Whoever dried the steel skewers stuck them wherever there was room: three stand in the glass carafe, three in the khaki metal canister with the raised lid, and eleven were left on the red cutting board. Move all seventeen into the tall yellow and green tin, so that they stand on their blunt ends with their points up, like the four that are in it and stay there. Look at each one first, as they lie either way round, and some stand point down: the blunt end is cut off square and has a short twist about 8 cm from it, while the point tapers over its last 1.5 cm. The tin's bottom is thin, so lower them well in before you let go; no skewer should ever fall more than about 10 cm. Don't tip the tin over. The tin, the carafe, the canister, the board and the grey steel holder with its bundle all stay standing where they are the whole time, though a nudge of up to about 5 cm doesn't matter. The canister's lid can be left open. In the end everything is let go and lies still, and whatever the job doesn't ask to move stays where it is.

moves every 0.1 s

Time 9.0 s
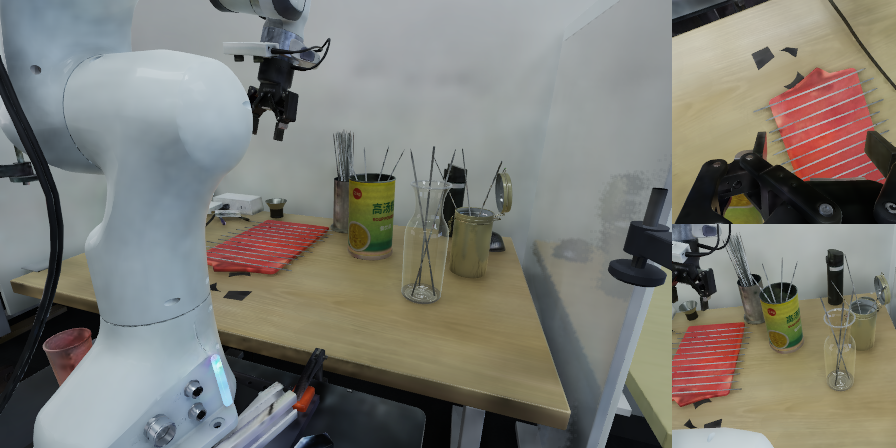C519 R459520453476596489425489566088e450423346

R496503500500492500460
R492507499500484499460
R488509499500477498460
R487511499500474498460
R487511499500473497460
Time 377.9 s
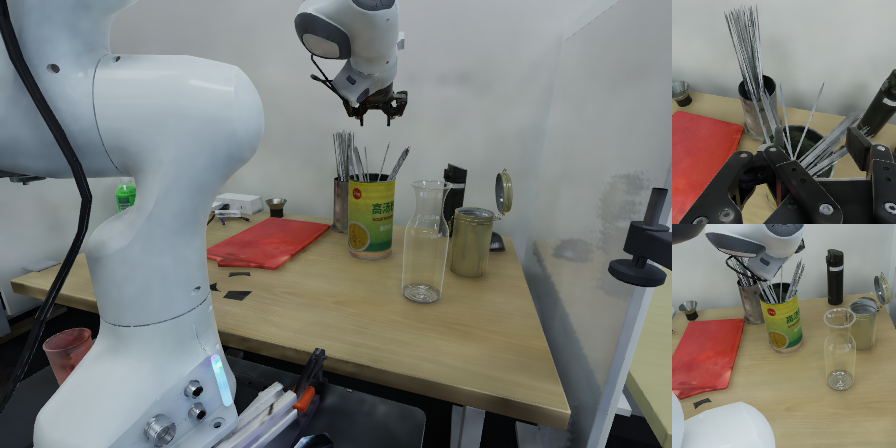C519 R525510474512557581599499486060e461423341

R492480477487502503500
R493475477488502503500
R495476474488503502500
R494472468484503503500
R495478474488503502500
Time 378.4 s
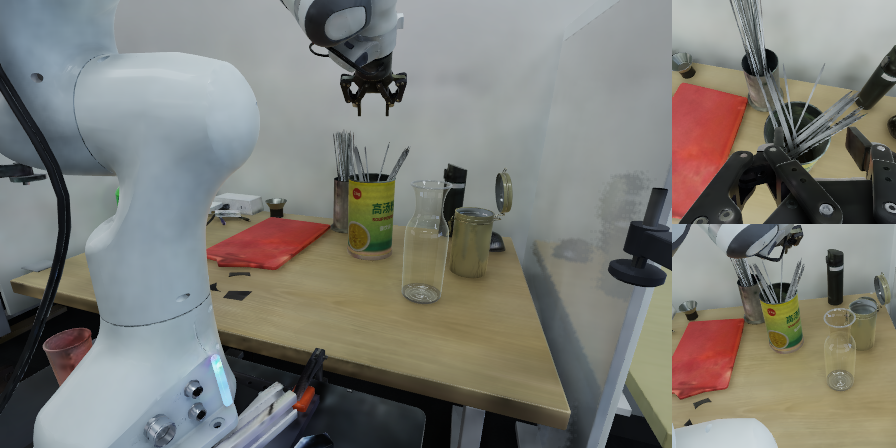C519 R523504467510571570599500487060e456423333

R497483481492503501500
R498489490497502501500
R498495495
R498496497
R499495498
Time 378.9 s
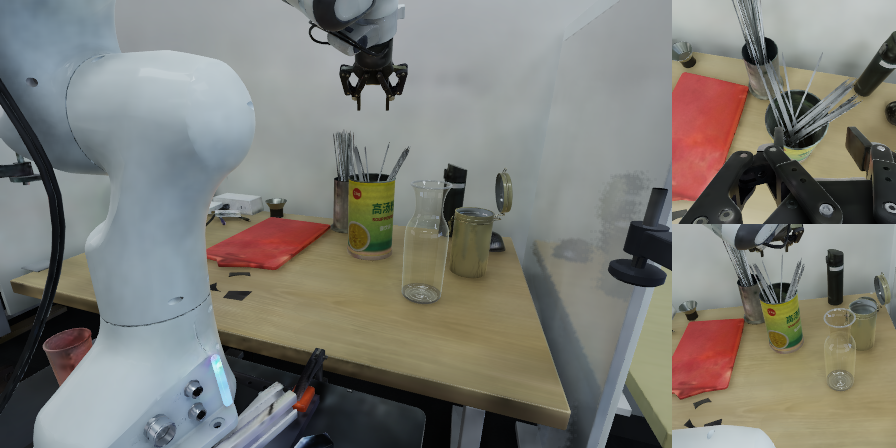C519 R522502464509575566599501485060e453423329

R499495499
R499495499
R499497499
R499498499
hold
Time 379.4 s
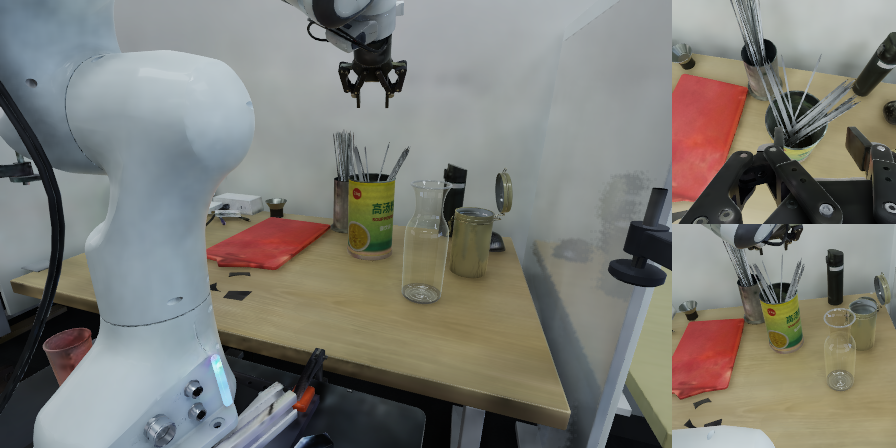C519 R522500464510574566599500485060e453423329

hold
hold
hold
hold
hold
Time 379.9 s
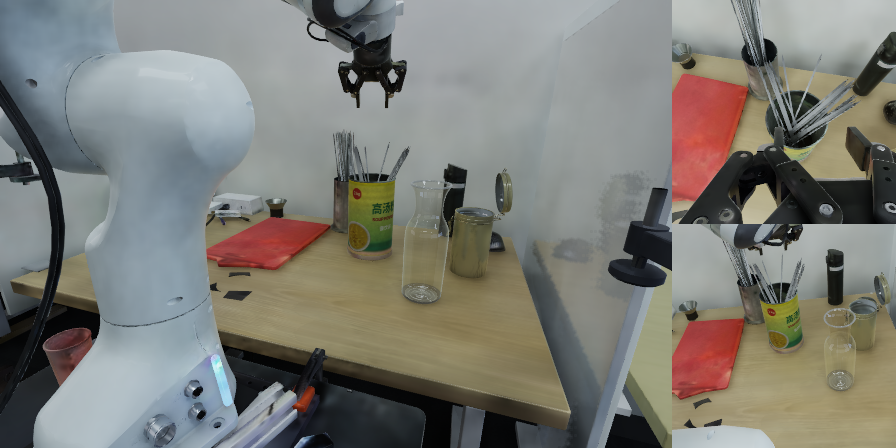C519 R522500463510575566599500485060e452423328

hold
hold
hold
hold
hold
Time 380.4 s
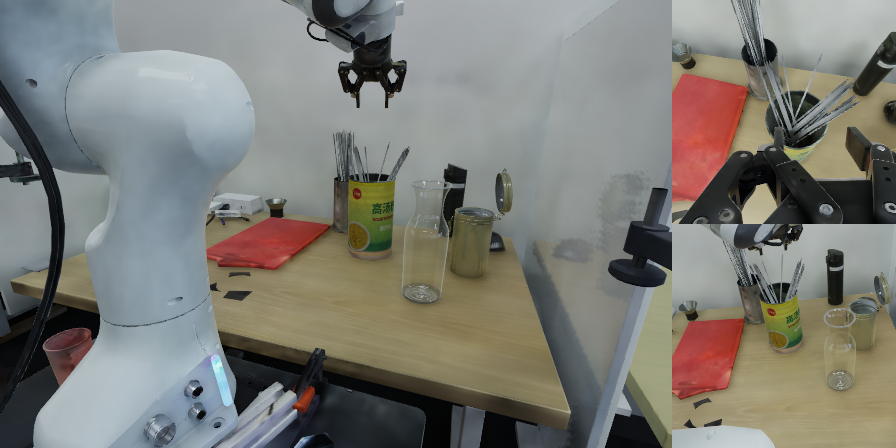C519 R522500463510575566599500485060e452423328

hold
hold
hold
hold
hold
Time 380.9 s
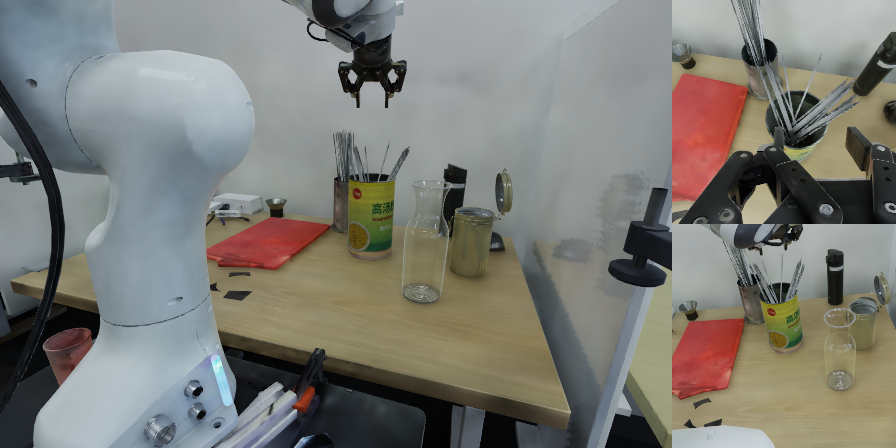C519 R522500463510575566599500485060e452423328

done
